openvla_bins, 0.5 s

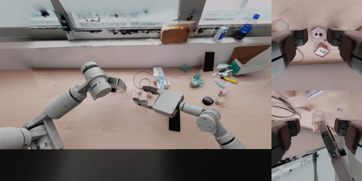R 28 27 886, -73 -19 65, -58 67 -46, 101. L -118 -6 940, 15 18 97, -97 -19 18, 61. Base. Head 0 58. Camera 822, 0 -53 -85

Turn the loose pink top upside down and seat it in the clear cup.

128 128 128 128 128 128 255 127 129 132 128 128 128 163 128 128 128 128 128
